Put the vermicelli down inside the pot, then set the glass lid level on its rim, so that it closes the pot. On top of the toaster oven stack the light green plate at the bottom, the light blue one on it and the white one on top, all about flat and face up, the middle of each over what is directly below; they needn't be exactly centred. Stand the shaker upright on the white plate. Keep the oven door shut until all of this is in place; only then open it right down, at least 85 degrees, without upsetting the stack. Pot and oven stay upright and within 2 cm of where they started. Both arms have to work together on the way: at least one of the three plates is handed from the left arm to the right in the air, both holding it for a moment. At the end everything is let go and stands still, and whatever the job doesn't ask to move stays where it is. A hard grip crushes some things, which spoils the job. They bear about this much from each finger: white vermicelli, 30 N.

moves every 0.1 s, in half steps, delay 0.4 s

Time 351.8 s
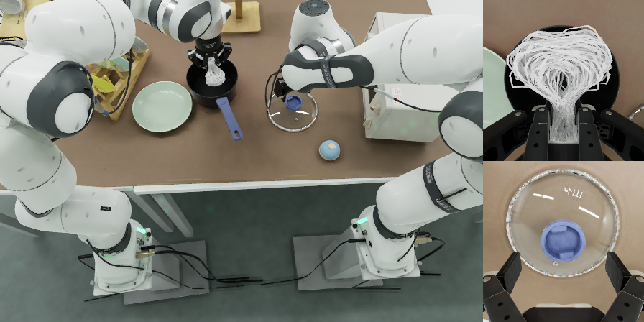C566 R543729408500600500592500539088e601606323 L476723428499600499597501524025e416614335

R496552510 L504564500
R498534512 L502538500
R498522512 L502522502504496498500
R500512514504500498460 L502512502504496496517
R500508514504500498460 L502508502504496496517
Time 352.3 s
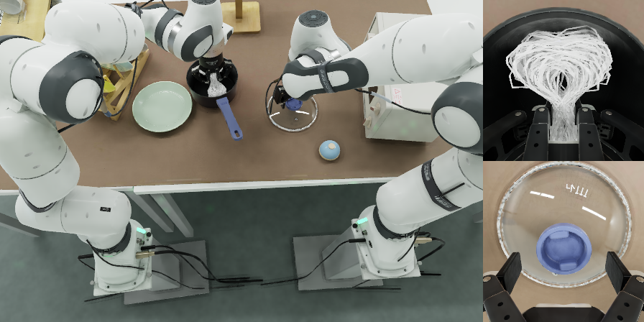C566 R543737407499600499592501539088e600607326 L476739428499600498597501524025e417617341

R502508514504500496460 L502492502504496498516
R502508512504500496460 L500478500
R502508512502498496460 L500444498
R500508510502498498460 L498410496
R502492510502498498460 L490372494500494500500
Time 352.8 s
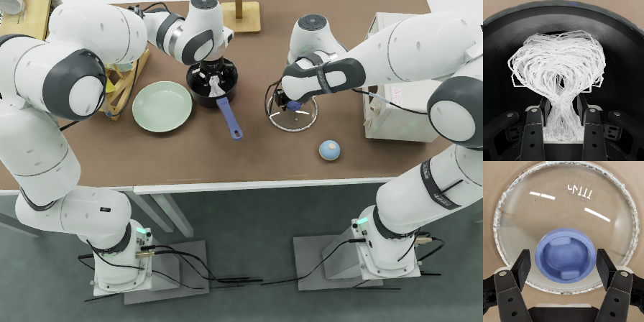C566 R542740407499600498592502539065e599607329 L477742428499600499597501524040e417618343

R502478510 L484346490498492500500
R494444512 L438354490494480504500
R486410514 L394374491488468508500
R451382523 L354400496484456510500
R417366530 L338418502482446510500
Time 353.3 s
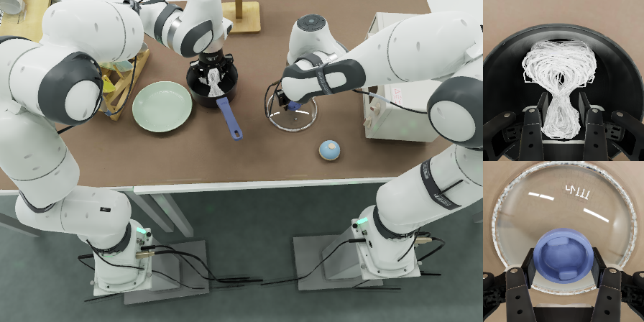C566 R542740407499600499592501539058e599607328 L476732430498600500597501526042e417616339

R381364535 L338428502482444510500
R359370540 L344428500482442510500
R343390550 L350428500482442510500
R332412559 L352424500482444512500
R322444567 L350422502482444512500
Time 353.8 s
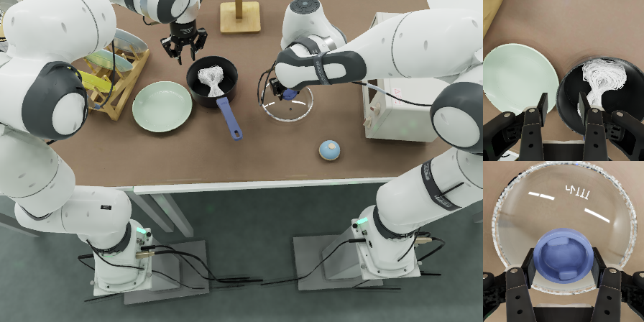C566 R535727411500600500592500539058e599607327 L453710431490599493588512547042e413611330

R314468573494500500490 L348424508482444514500
R316490573492502500490 L350430514482446514500
R320502573492502498490 L353438520482446514500
R350520564494500498490 L373456523482452512500
R378534555 L389472525484456512500
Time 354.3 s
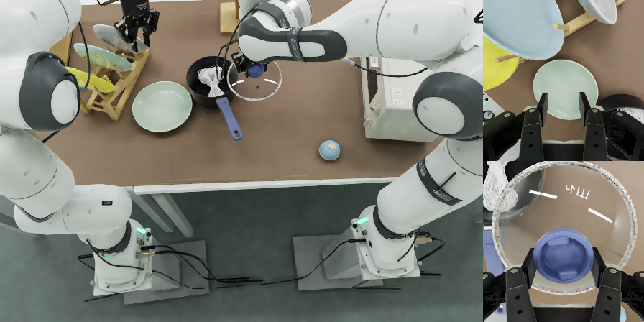C566 R506708417499600503592499539058e591611337 L421696431487597478564525573042e408612331

R425542540 L419488522486464508500
R461540529 L441496520488472506500
R487518520 L470500515492482504500
R500496516 L488500510494490500500
R502482512 L500500506
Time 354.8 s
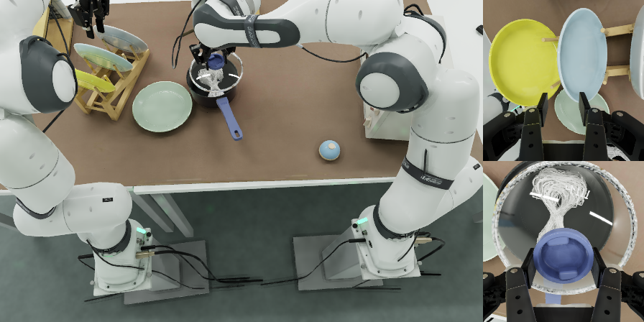C566 R478712426499600500592501540058e575626357 L393684433486593465534538586042e404614338

R502476510
R504480508
R506484506
R506490502
R506494500 L502502502
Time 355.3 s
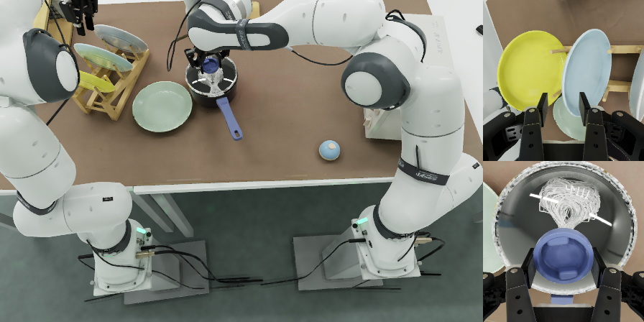C566 R474718428499600499592502539058e571632361 L388684435488591460525541588042e401618344

R504498500 L502502502
hold
hold
hold
L504500498
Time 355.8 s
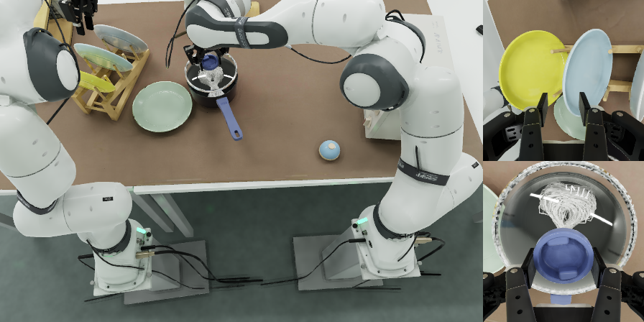C566 R474716429500600500592500539058e571632361 L388684435488591459524542587042e401618345

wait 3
R502506494
R502514492
R502522492
R502528492
R502526494
R498520498
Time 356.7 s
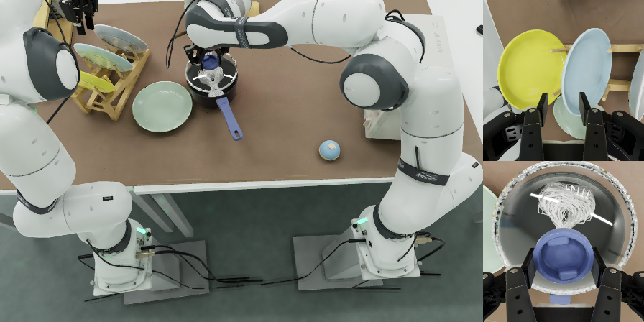C566 R474716429500600500592500539058e571632361 L388684435489591459525542587042e401619346

R498514500502500502526
R496512500502502502526
R496510500502502502526
R496510500502502502519
R498496500502502502507
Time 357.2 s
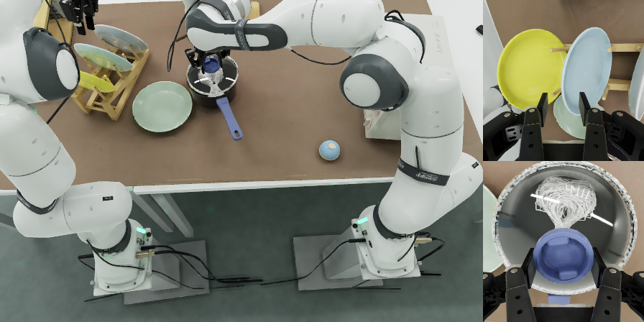C566 R475718428501600499592499539058e571632360 L388684435489591459525542587042e401619346

R500482498
R500450492504496498500
R496424484506492496500
R483444460516474490500
R470474439526458485500
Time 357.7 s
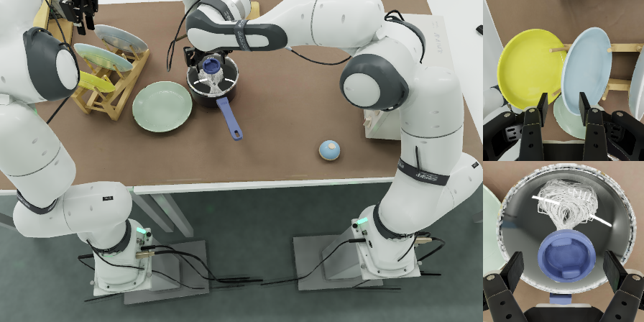C566 R474718429500600500592500539084e571632360 L388684435489591459525542587042e401619346

R458510421533446481500
R454536409537438479500
R456546409537436479460
R462546411539434479460
R466540415539434479460
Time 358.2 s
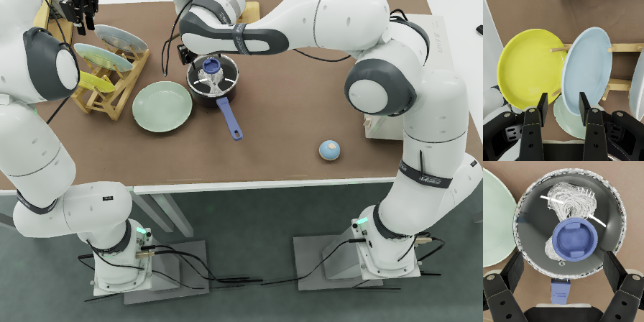C566 R471709424503599511586491550084e570628355 L388684435489591459525542587042e401619346

R468536417539434479460
R468534419539434477473
R466534419539434477484
R462534419541436477500
R460534421541436477500
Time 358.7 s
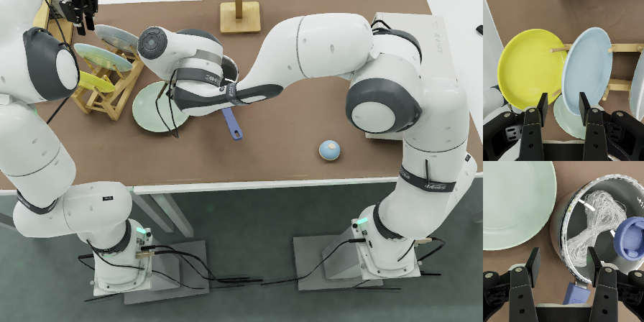C566 R460716408506591540558464573047e566626345 L388684435489591459525542587042e401619346

R460534421541438479500
R458536423541440479500
R458538429539444481500
R456544435534448483500
R459564469524462489500
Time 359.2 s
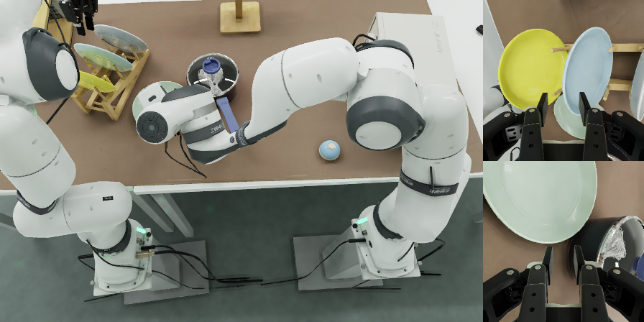C566 R451723391495576565518437576026e563625338 L388684434489591459525542587042e401618345

R464584499516474492500
R471584525508486496500
R477576533
R477550525
R474524515
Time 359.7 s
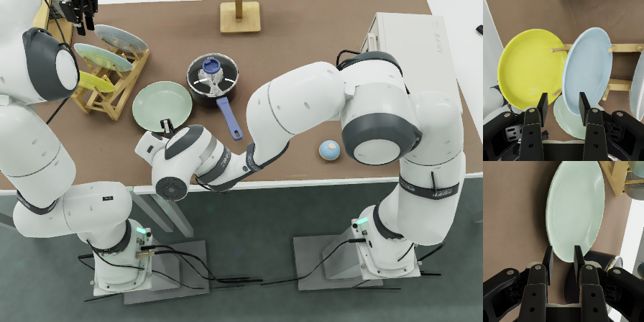C566 R444729378477560576485420559026e559626332 L388684435489591459525542587042e401618345

R474508509
R476504505
R478504505
R480506505
R482508504
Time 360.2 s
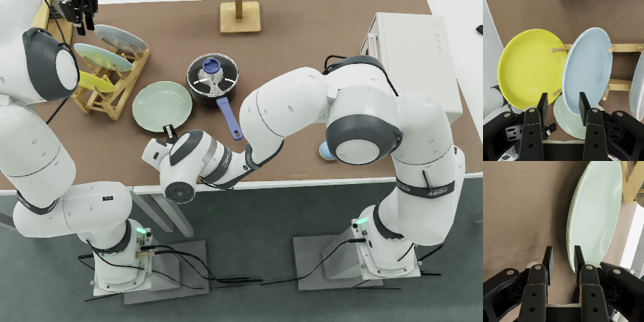C566 R443739381475559577480419555026e555631335 L388684435489591459525542587042e401618345

R486510502
R492510502
R496504500
hold
R502496498
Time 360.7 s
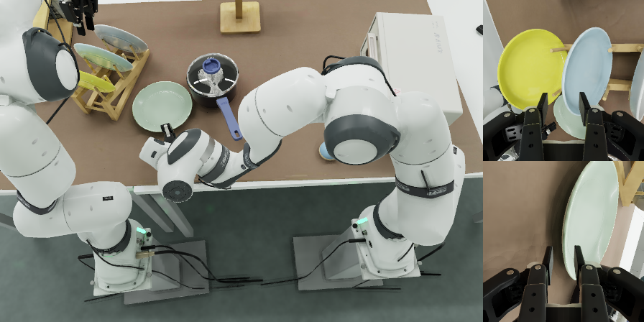C566 R441739382475559577481419556026e554632335 L388684435489591459525542587042e401618345

R502494498
R504496498
R504496500
R506496500
R506496500
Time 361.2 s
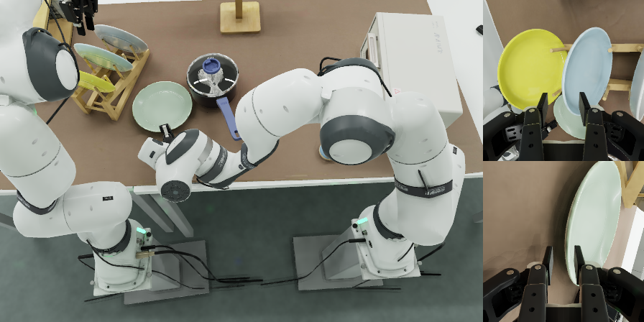C566 R440740382475559577482419556026e553633335 L388684435489591459525542587042e401618345

R506496500
R506496500
R504498508
R502500514
R499502522
R495506530
R493508532
R489512534
R485516532
R481520529
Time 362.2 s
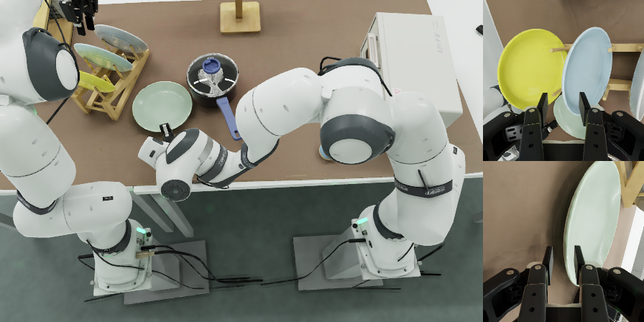C566 R440740383475559577482419556026e553633336 L388684435489591459525542587042e401618345

R481520521
R484520516
R486518510498498498475
R488518506498498498475
R488518504498498498476
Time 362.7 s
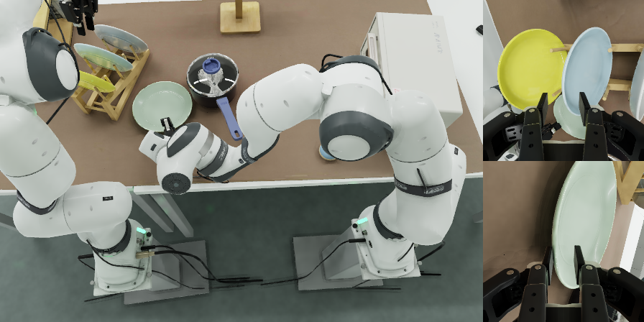C566 R440740388475558578483419556026e553634337 L388684435489591459525542587042e401618345

R488518504498498498491
R488516504498498498495
R488516502498498498495
R480500493500498498495
R472486483
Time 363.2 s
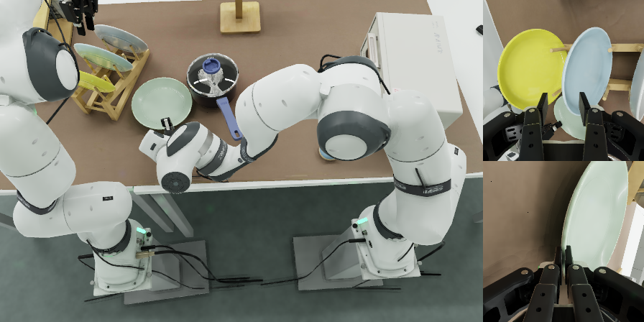C566 R440741389476558577483419556006e552635338 L388684435489591459525542587042e401618345

R469460469
R471438459
R493402454
R517374450498502494495
R557354460498508494495
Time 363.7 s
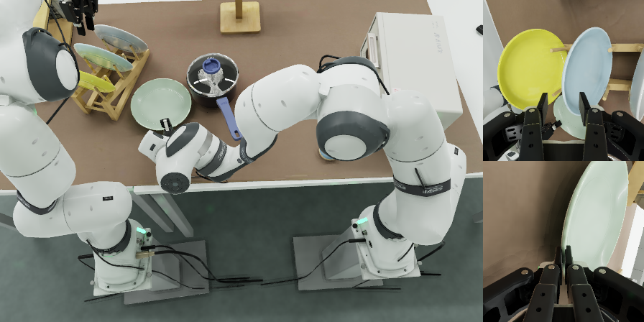C566 R439741388475558577483419556006e552634338 L388684435489591459525542587042e401618345

R593350467498514494495
R650376490498528492495
R690404509496538492495
R715430526496546492495
R723442532494548494495
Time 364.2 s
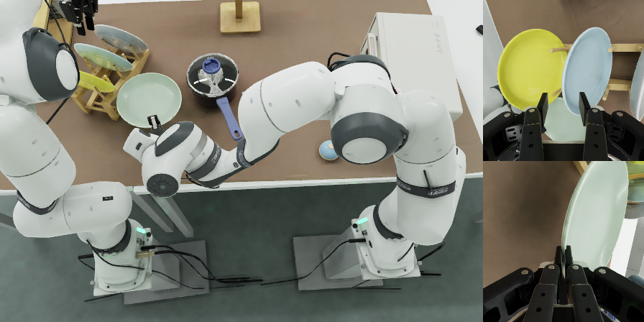C566 R436722380474558577485419556006e558628333 L388684435489591459525542587042e401618345

R725446532494550496495
R721444530494552498495
R719442526496554500495
R717442524496554502495
R717448524494552502495
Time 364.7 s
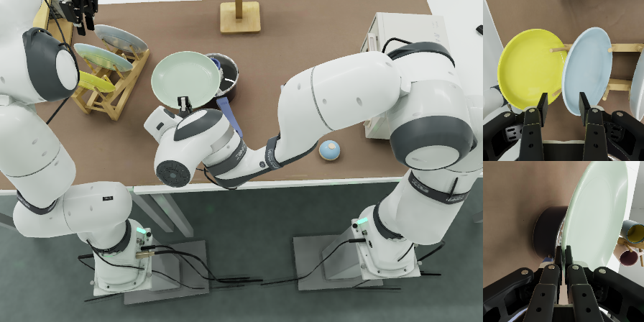C566 R466703384495558581498419558006e576614325 L388684435489591459525542587042e401618345

R717454524494552504495
R717462526494554504495
R715468524492554504495
R713476522492554506495
R712482520492554506495
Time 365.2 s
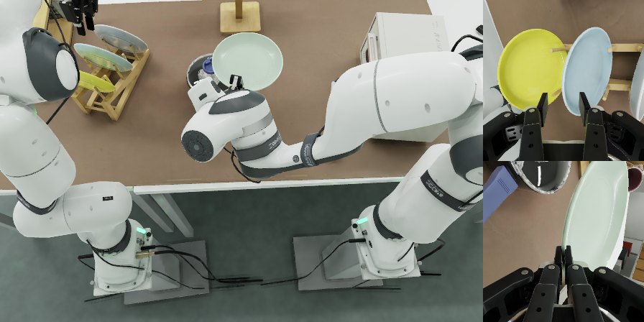C566 R503692392523558578517418555006e595607316 L388684435489591459525542587042e401618345

R712490518492554506495
R710496516492554508495
R708500516492554508495
R704504514494554508495
R700504511494554510495
